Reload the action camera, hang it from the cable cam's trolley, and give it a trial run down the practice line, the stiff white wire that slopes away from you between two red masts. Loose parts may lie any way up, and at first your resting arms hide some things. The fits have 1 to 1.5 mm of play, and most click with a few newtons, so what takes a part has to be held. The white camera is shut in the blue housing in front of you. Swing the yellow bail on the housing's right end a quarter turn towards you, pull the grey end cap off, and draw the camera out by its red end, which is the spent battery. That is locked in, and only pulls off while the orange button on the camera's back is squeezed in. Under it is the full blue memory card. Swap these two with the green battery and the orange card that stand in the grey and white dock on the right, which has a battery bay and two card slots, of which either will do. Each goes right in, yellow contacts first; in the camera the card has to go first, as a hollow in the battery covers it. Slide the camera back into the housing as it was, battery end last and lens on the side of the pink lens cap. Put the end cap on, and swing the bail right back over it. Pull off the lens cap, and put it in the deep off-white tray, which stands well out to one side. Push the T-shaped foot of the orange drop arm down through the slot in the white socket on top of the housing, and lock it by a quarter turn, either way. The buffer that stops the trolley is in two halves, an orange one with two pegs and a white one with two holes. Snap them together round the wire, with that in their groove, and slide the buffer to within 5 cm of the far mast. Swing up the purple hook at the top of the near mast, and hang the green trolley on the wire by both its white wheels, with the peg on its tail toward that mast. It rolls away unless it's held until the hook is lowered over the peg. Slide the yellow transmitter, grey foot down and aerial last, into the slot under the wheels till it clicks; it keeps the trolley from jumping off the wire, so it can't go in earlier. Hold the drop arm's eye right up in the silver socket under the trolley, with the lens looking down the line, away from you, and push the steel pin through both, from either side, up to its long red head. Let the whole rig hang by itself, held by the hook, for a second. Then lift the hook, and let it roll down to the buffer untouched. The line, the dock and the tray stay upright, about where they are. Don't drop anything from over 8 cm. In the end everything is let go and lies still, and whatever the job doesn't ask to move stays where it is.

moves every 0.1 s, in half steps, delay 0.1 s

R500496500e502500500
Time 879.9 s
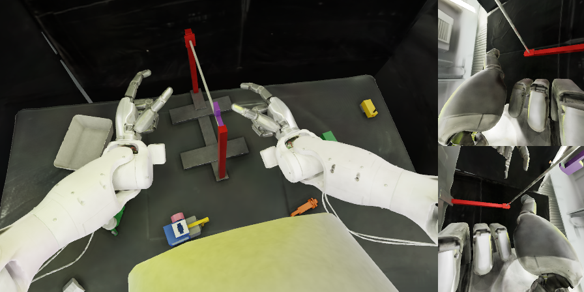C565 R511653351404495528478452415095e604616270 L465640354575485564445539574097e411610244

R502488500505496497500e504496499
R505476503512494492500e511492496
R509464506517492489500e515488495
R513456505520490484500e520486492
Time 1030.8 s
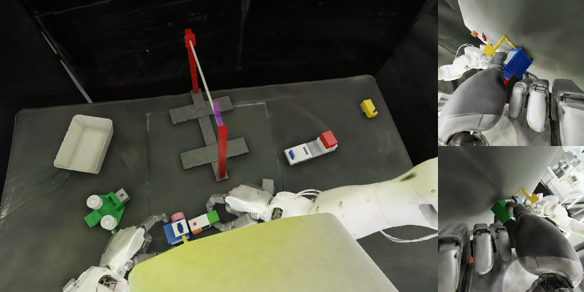C565 R497691287434570474537500407025e596606280 L466690275566571525464500593063e394603211

L504506501500498500490
L506504501500500500495
L502502500500500500460
L500500500500500500460
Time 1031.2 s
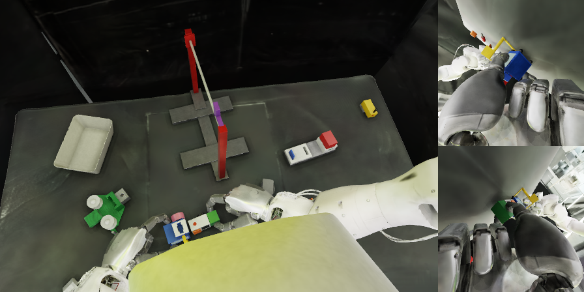C565 R497691287434570474537500407025e596606280 L467691275566571526463500593048e394604211

L500500500500500500462
L500500500500500500462
L500500500500500500462
hold
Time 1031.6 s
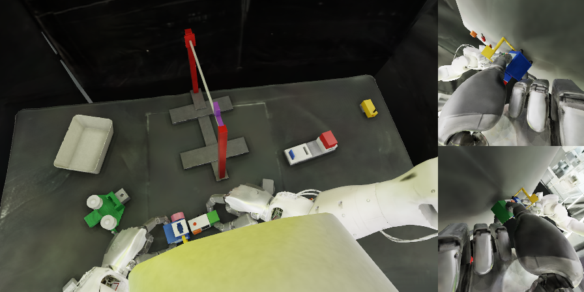C565 R497691287434570474537500407025e596606280 L467691275566571526463500593042e394604211

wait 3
R496500499502500502490
R495500497
R495498495501502504490
R495500497501502506490e511518488
R495500497e511520486
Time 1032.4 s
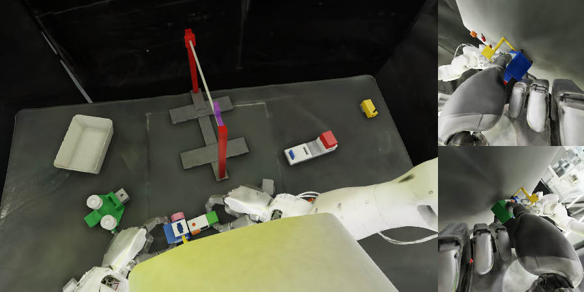C565 R496691286432569475536502407025e596607279 L467691275566571526463500593042e394604211

R497500497
R494500499
R493500496
R495500497
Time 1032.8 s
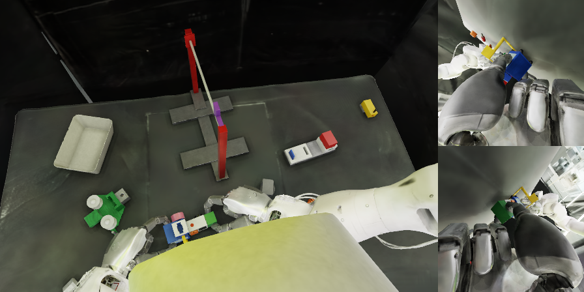C565 R495691286431568475536502407025e597610278 L467691275566571526463500593042e394604211

R495500497e508512490
R494500499e508514490
R496500499
R495500497
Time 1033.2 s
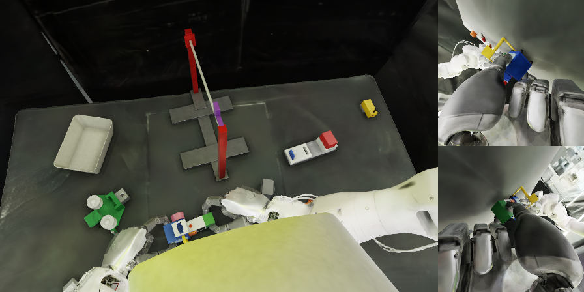C565 R494691286431568475536502407025e598611277 L467691275566571526463500593042e394604211

R493500496
R493500496
R492500498e504510493
R494500499e508512492
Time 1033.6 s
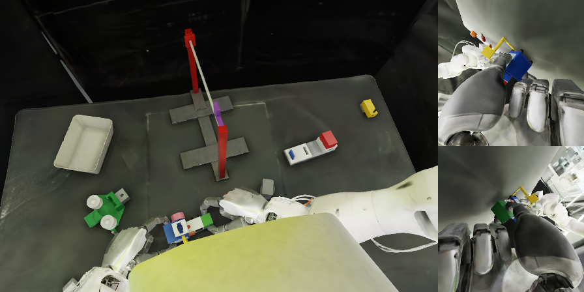C565 R492691285431568475536502407025e597612277 L467691275566571526463500593042e394604211

R498500498
R497500497
R493500496
R492500498
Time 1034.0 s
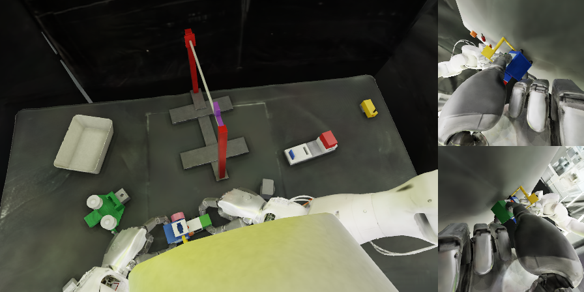C565 R491691285431568475536502407025e597613276 L467691275566571526463500593042e394604211

R494500499
R496500499
R495498497
R495498497e504510493
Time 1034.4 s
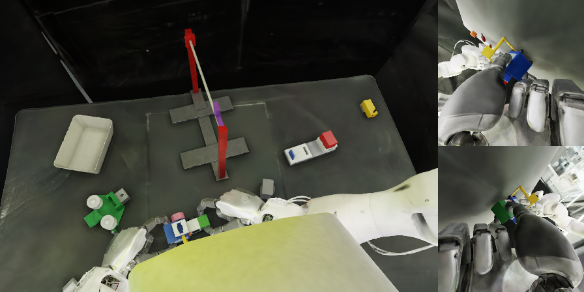C565 R490691284431568475536502407025e597614276 L467691275566571526463500593042e394604211

R492500498e504512491
R495502497
R493500496
R495500497
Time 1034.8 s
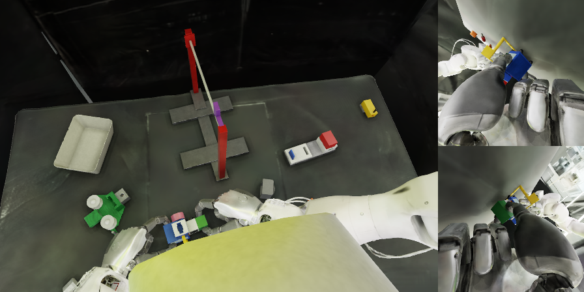C565 R489691284431568475536502407025e597615275 L467691275566571526463500593042e394604211

R496500499
R494500499
R493498496
R493498496
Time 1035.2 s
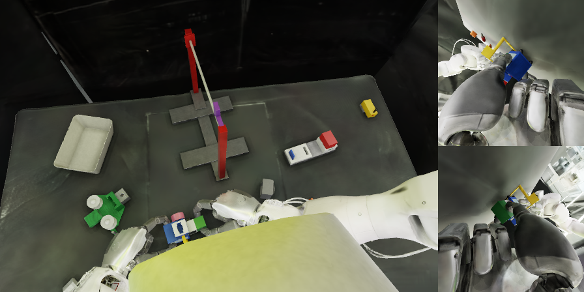C565 R488691283431568475536502407025e596616275 L467691275566571526463500593042e394604211

R494500499
R496500499
R494500499
R495500497e501510494
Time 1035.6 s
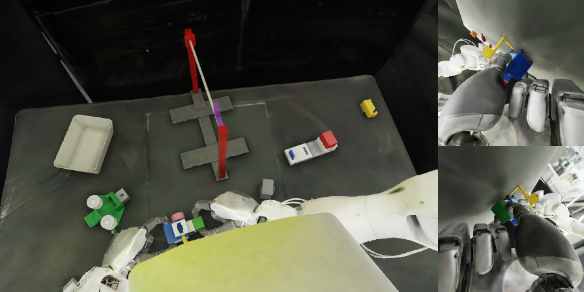C565 R487691283431568475536502407025e595616276 L467691275566571526463500593042e394604211

R495498497e504510493
R495500497
R493500496
R494500499
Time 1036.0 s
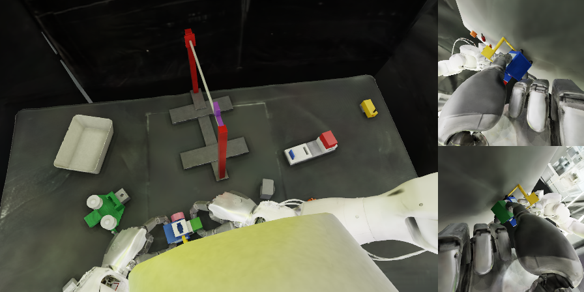C565 R486691282431568475536502407025e595618275 L467691275566571526463500593042e394604211

R496500499
R495500497
R493500496
R492500498
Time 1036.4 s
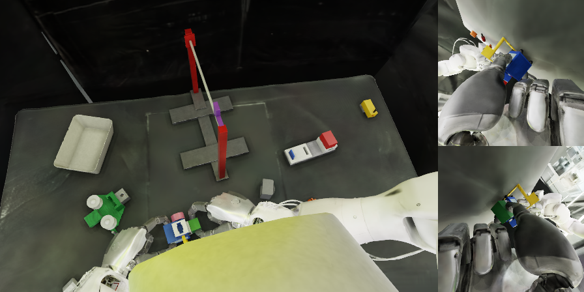C565 R485691282431568475536502407025e594618275 L467691275566571526463500593042e394604211

R494500499
R497498497
R497498497
R494500499
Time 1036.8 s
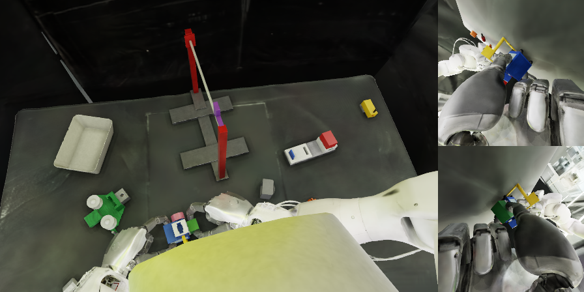C565 R484691282431568475536502407025e594618275 L467691275566571526463500593042e394604211

R492500498
R493500496
R496500499
R498498500
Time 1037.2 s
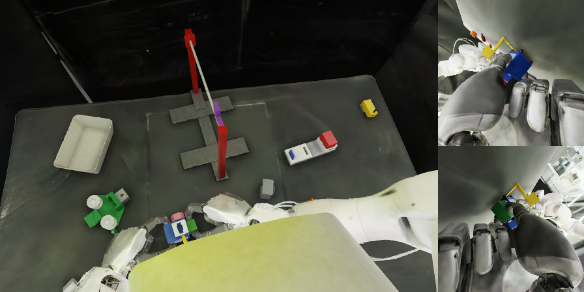C565 R482691281431568475536502407025e593619275 L466691275566571526463500593042e394604211

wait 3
R500500500
R502500500
R500500498
R497500497
hold
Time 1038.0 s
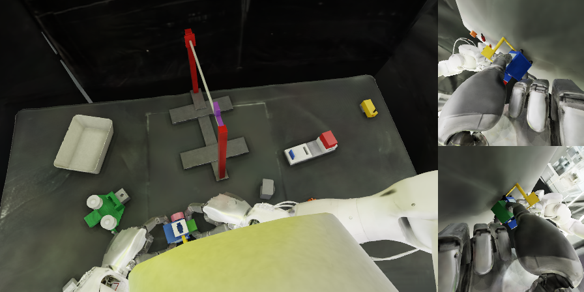C565 R482691281431568475536502407025e593619275 L466691275566571526463500593042e394604211

hold
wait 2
R498500500500500500520
R498500500500500500520
R500500498500500500516
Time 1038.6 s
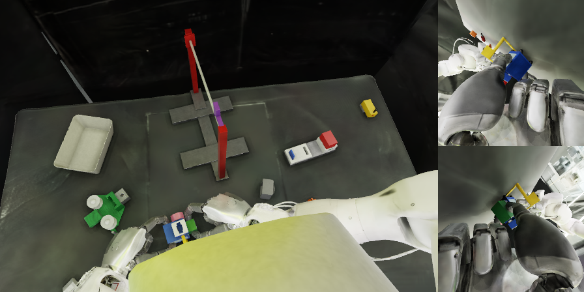C565 R482691281431568476535502406031e593619275 L466691275566571526463500593042e394604211

hold
hold
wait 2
R511488505
R521478509
